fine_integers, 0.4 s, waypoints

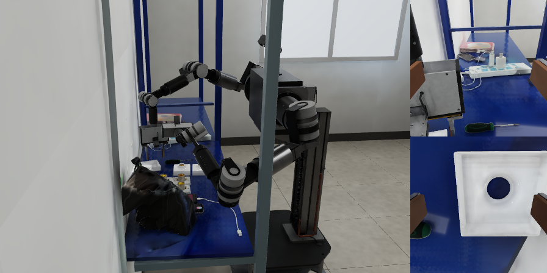R 586 -40 84, 0 0 -100, 97 24 0, 74. L 482 51 288, 6 -100 -6, -100 -6 -2, 74. Camera 526 1773 847, -10 -93 -34, -99 11 0
58644,-3970,8400,19424,24691,-50,7359,48200,5136,28796,12883,-12447,12374,7382

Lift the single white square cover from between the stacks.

58658,-3975,8417,19412,24698,-32,7400,49505,6507,31106,12798,-11567,12816,7364
